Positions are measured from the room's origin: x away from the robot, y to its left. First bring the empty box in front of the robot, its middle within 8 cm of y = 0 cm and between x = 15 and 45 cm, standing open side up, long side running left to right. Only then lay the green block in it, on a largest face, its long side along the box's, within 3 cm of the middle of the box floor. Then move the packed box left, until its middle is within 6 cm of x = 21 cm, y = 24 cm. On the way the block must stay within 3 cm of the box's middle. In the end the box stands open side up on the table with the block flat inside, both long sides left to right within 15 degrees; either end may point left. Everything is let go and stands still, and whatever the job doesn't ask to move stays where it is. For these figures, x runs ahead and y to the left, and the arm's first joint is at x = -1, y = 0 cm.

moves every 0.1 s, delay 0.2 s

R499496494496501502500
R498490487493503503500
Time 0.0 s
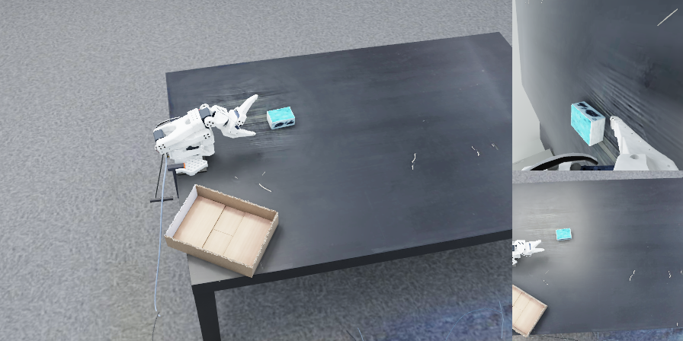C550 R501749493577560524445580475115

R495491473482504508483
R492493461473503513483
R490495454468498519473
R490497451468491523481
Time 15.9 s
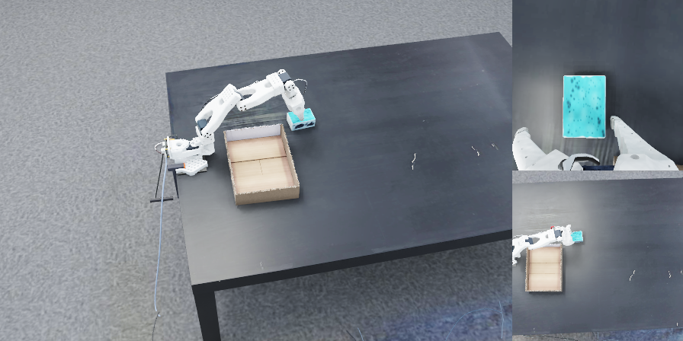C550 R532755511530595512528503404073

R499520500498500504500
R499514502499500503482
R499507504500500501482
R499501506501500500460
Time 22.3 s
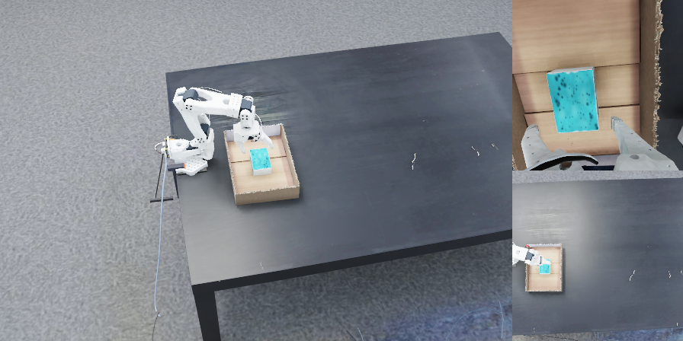C550 R497751474503600501400503499065

R511498465502547502491
R511501464503549503486
R511502465503548503490
R511503467502545501487
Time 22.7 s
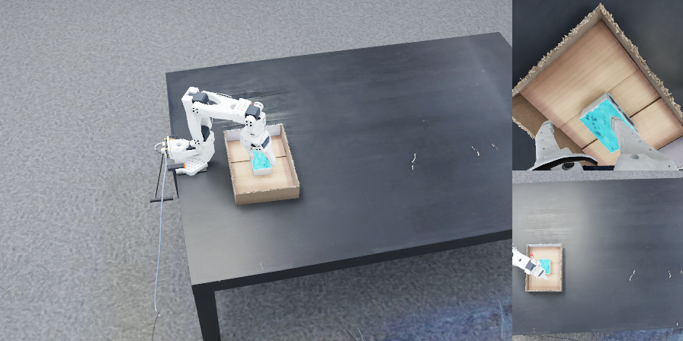C550 R502747461503600501419502559052

R510504469501542499491
R507503479500529499492
R504502487500516499500
R502500495500507500500
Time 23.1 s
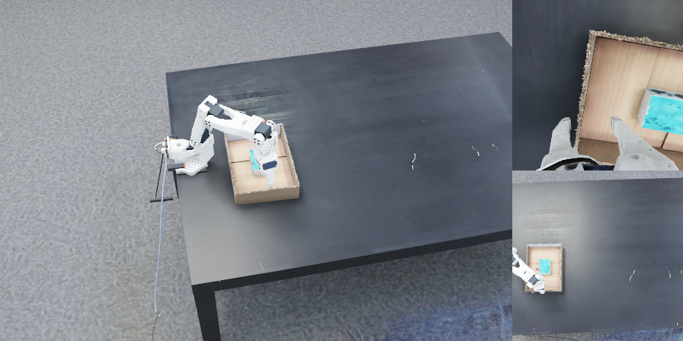C550 R507749447503600500471501596038

hold
hold
hold
hold
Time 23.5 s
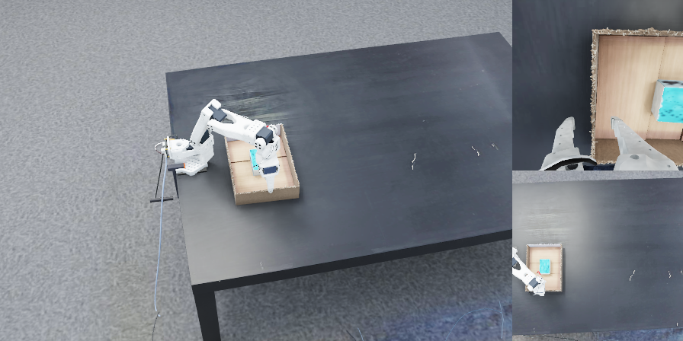C550 R508749445504600500481501598035

R500503501
R500506501
R500515500501500501500
R500521501501500502500
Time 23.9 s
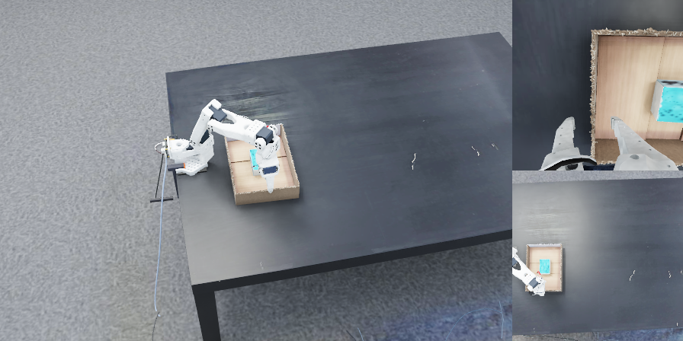C550 R508749445504600500482501598035

R499522501502500502500
R499522501502500502500
R499516499501500502486
R499509497501500501486
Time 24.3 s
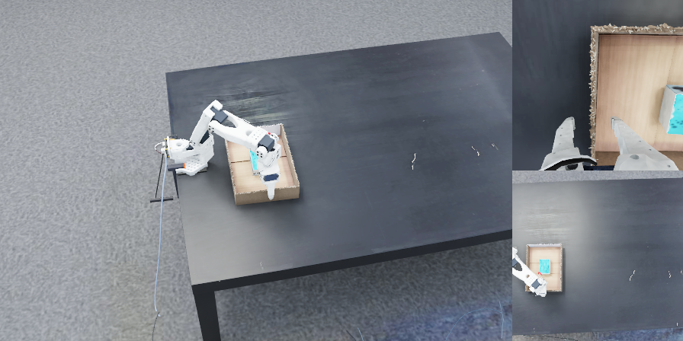C550 R508757445503600501482500598035

R501504494500500500470
R501501493500500500477
R501500496500500500489
hold
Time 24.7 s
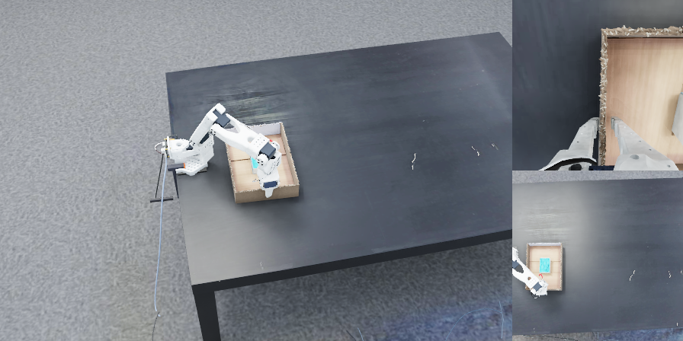C550 R508761443500600503483497599008

R500494499
R500489499
R500487499
R500487499
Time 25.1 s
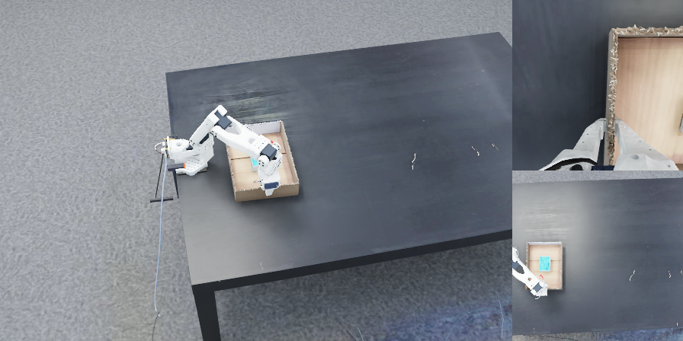C550 R508760443499600504484496599004

R500491499
R501495499
R500497499
R500497499
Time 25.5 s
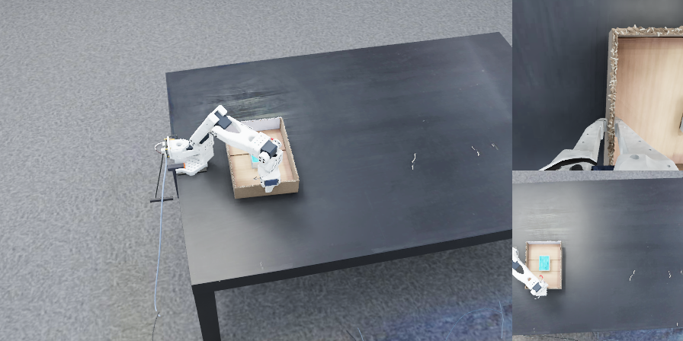C550 R508758443498600504484496599004

R500497499
R500497500
R500498500
hold
hold
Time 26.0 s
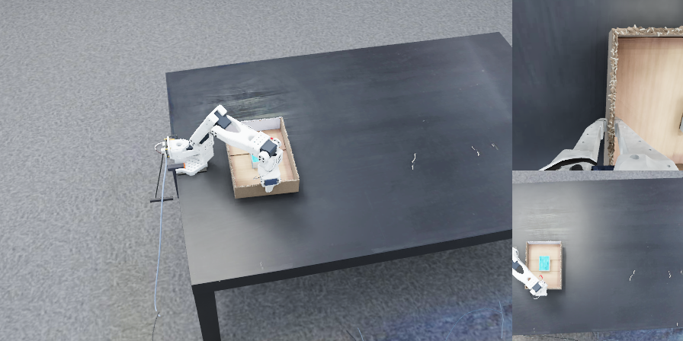C550 R508757443499600504484496599004

hold
R500500506
R500500513
R500501528
R501501541
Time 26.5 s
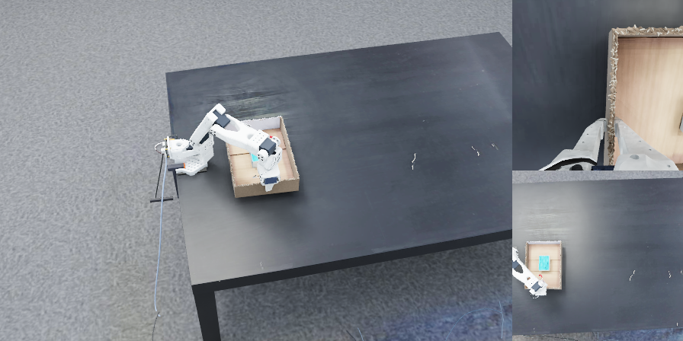C550 R507756443500600503484497599004

R500501550
R499501553
R499501555
R499501554499498499497
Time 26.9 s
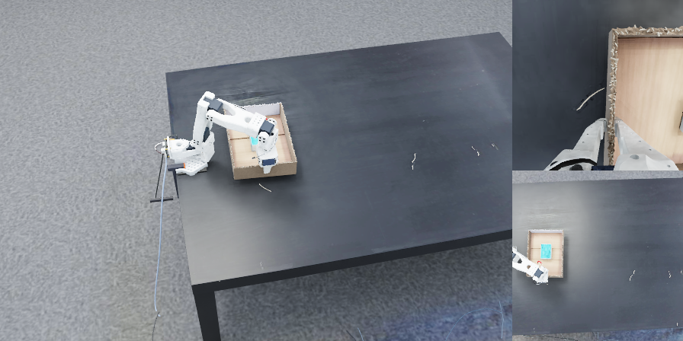C550 R507756460499600502485498599004

R499501554
R500501554
R500501554
R500502555
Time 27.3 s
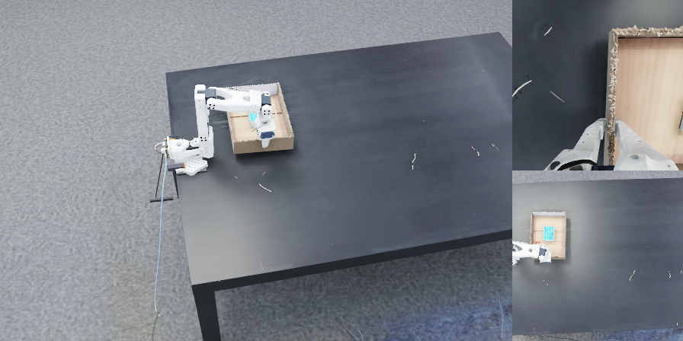C550 R505756483498600501485499599004

R501501554
R500500553
R500503543
R500505534
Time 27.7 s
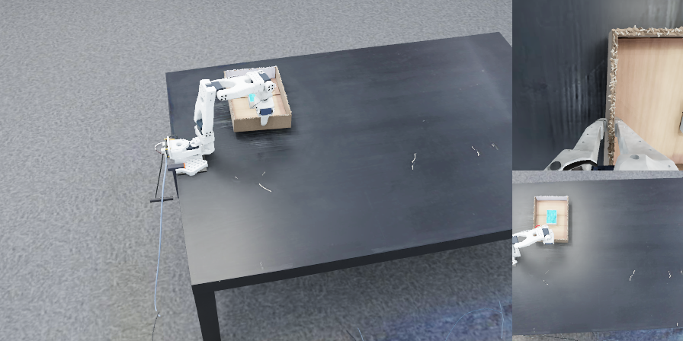C550 R505757505498600499484501599004

R500509519
R500512509
R500511504501500499508
R499509503
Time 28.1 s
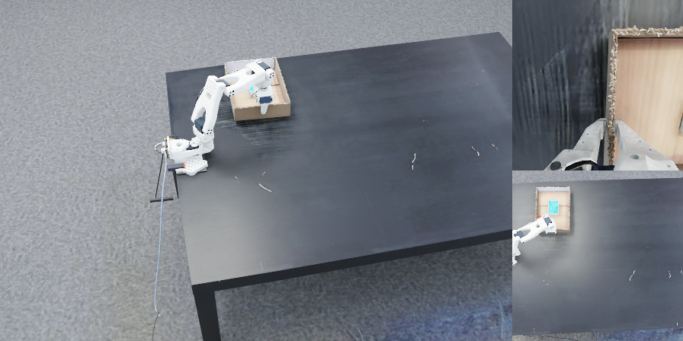C550 R506758515500600499484501599004

R498506504500500500518
R498504505500499500518
R498503507500499500523
R498503509500500500514
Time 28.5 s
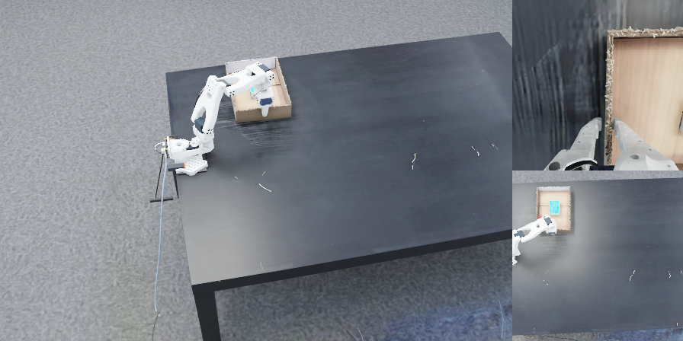C550 R506760516501600500484500599014

R498503507500500500507
R498502503
R498502502
R498503502
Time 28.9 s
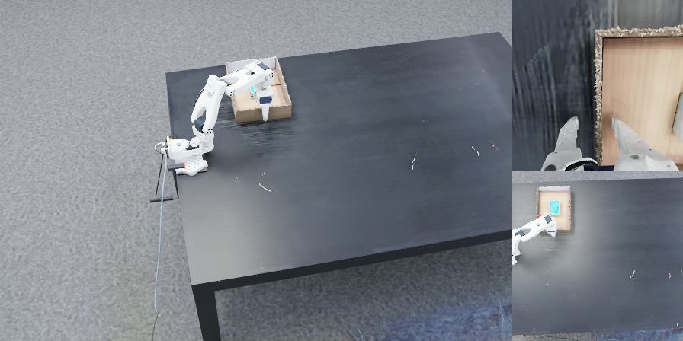C550 R506760518502600501484500599031

R498503502
R498503502
R499502501
hold
hold
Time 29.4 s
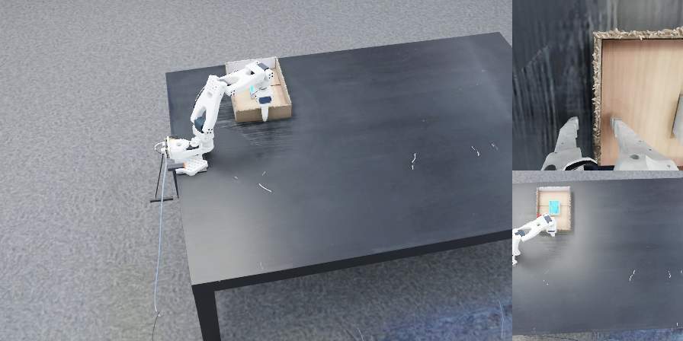C550 R505761518501600500484500599031

hold
R500494500
R500488500
R500476500501500498500
R500468500503500497500
R500472496504502496500
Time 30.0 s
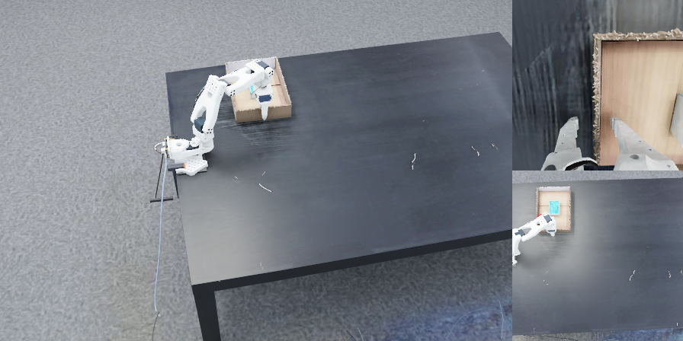C550 R505758518500600499484501599031

R498481492503503497500
R495490483506507493500
R492499475509510490500
R491500470511512487500
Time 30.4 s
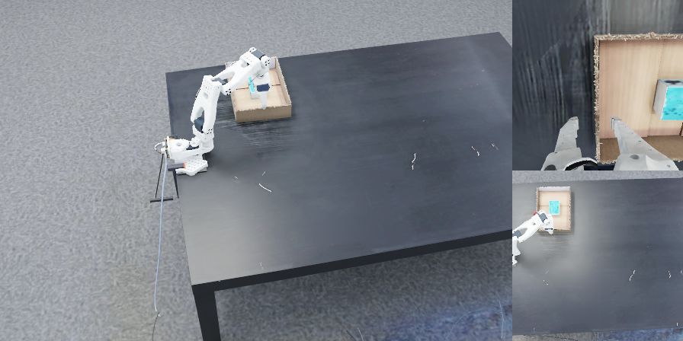C550 R504748518508600506485496599031

R490500469512513486500
R491500472511513487500
R493500475509512488500
R495501482506509491500
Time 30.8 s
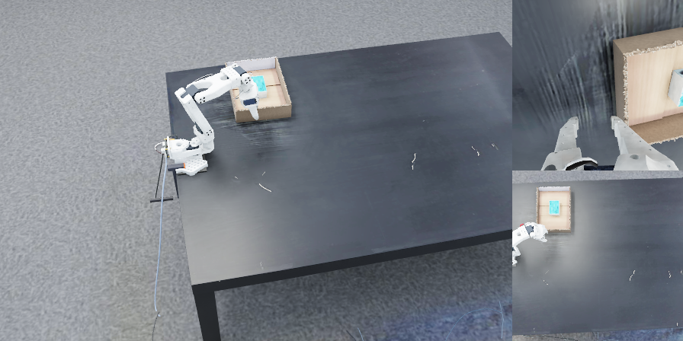C550 R501748508525595517496483598031

R497501489504506494500
R499500494502503497500
R500500496
R501501497
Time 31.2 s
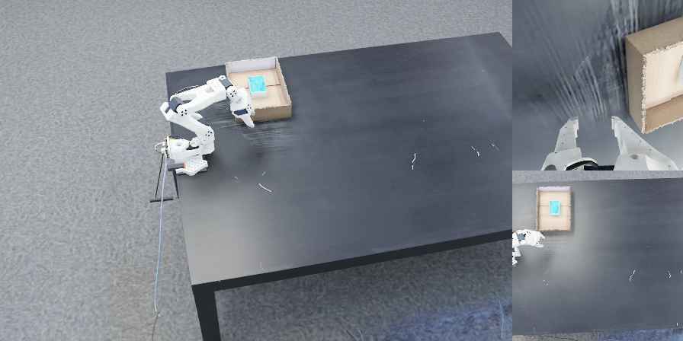C550 R498748501540589523505473596031

R501501498
R500501498
R500501498
hold
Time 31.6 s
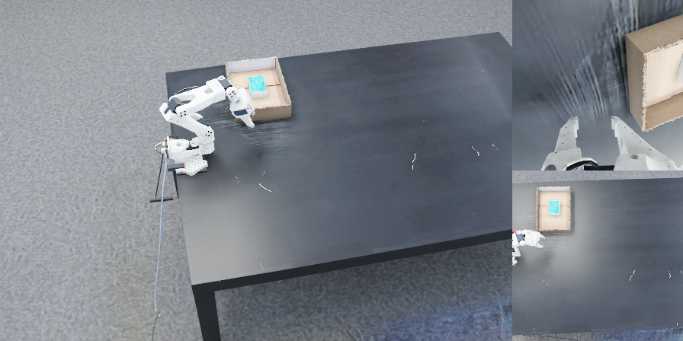C550 R498748501541588523505472596031

hold
hold
hold
hold
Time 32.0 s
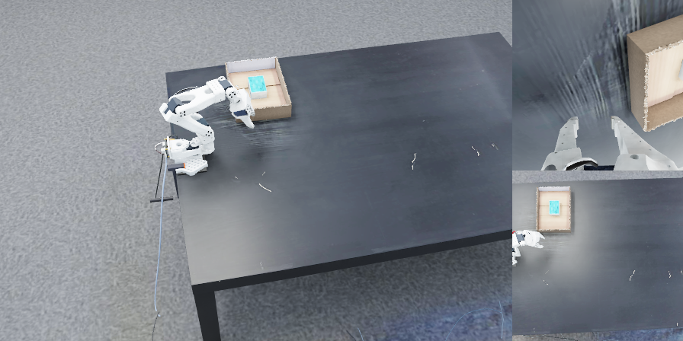C550 R498748500541588523506472596031

hold
hold
hold
hold
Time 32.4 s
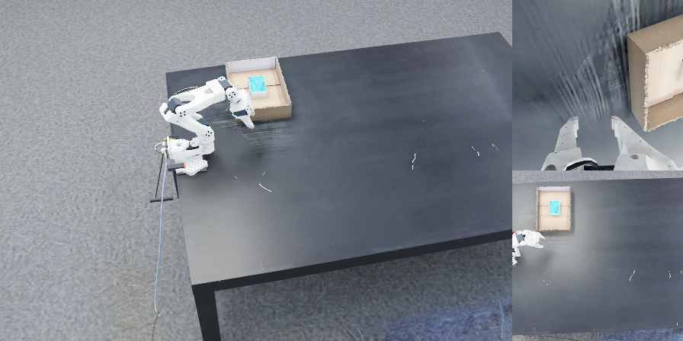C550 R498748500541588523506472596031

hold
hold
hold
hold
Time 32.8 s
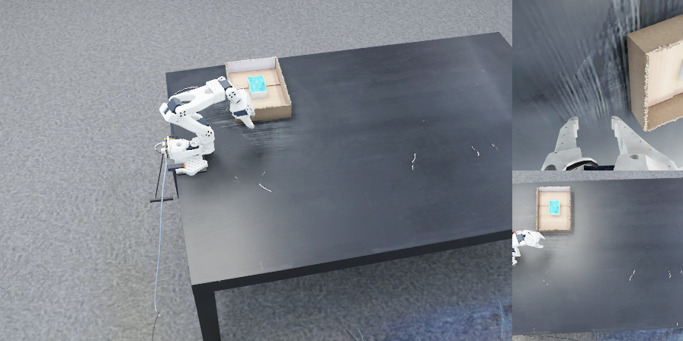C550 R498748500541588523506472596031

done
